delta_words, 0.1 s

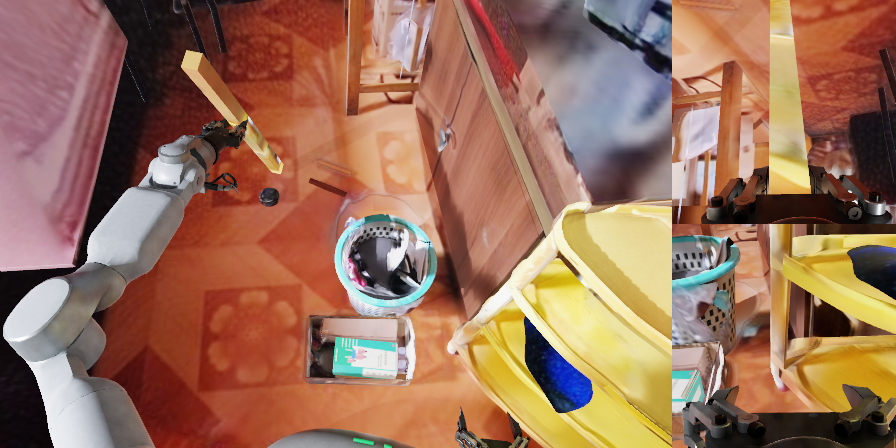R 315 1004 126, 7 56 83, 100 1 -10, 97. L -241 817 777, 25 41 88, -96 0 27, 33. Camera 1246, 0 86 50, 100 0 0

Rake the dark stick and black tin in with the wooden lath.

L down 2 tipaway 0 close 33
